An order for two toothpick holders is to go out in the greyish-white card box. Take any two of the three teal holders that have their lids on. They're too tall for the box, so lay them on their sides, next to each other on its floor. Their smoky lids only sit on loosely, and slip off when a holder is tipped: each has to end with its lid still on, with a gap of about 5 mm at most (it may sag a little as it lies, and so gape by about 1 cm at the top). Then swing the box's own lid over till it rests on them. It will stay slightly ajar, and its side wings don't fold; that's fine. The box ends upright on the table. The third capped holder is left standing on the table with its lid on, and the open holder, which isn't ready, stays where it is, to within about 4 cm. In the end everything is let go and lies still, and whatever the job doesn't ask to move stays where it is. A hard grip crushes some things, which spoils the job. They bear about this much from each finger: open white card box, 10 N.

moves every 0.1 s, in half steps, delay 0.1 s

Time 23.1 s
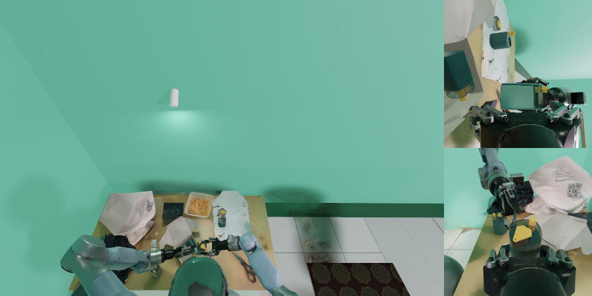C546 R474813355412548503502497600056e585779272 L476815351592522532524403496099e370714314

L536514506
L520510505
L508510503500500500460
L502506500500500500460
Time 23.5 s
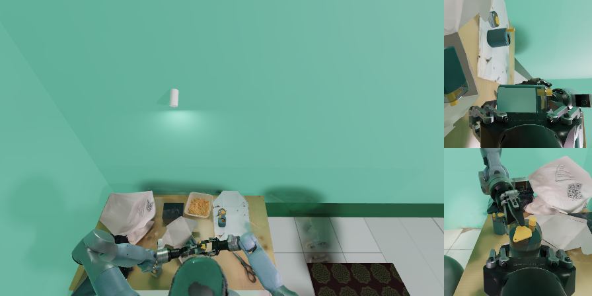C546 R474813355412548503502497600056e585779272 L483817352592522532524403496095e375716320

L498504500500500500460
L500500500500500500460
L500500500500500500460
L500500500500500500460
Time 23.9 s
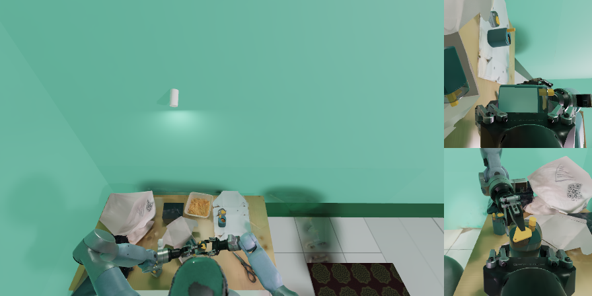C546 R474813355412548503502497600056e585779272 L483817352592522532524403496086e376716320

R498500498500498502531
R498500498500500502531
R500502500500500500528
R500502498500500500512
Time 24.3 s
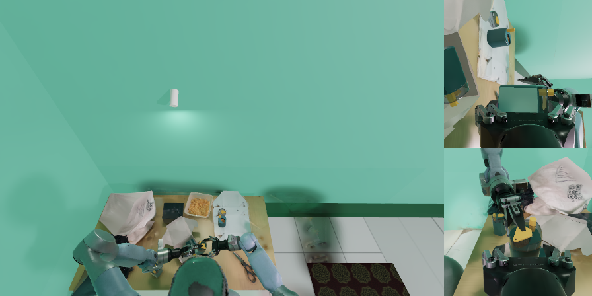C546 R474813355412547503502497600079e585779272 L483817352592522532524403496086e376716320

hold
hold
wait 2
R522490499
R542480499
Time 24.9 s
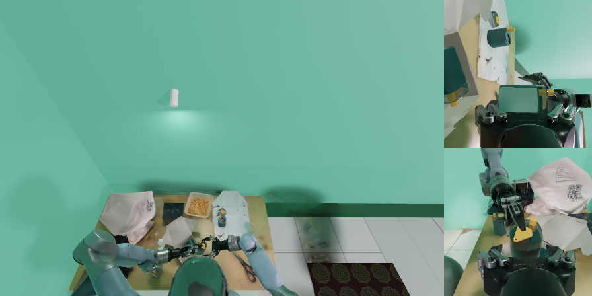C546 R475813354412547502501497600085e586778271 L483817352592522532524403496086e376716320

R562472502 L494506500505506508490e511480517
R566466500 L486510501509510517490e515466521
R564466502 L486506503511512519490
R562462502 L484506503511514519490
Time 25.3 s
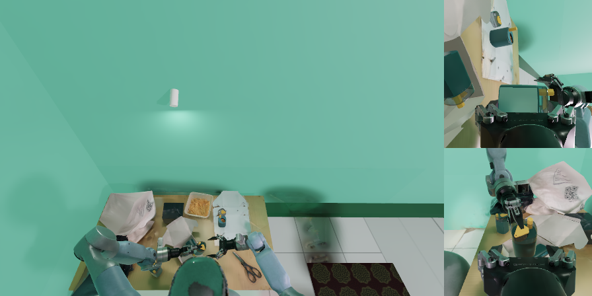C546 R486808354412547502501498600085e592775269 L481819352592527529531405491086e377712322

R560460500 L484506503511514521490
R558460500 L486506505511512519490
R552462499 L484506503515516523490
R550462501 L478512503516520529490
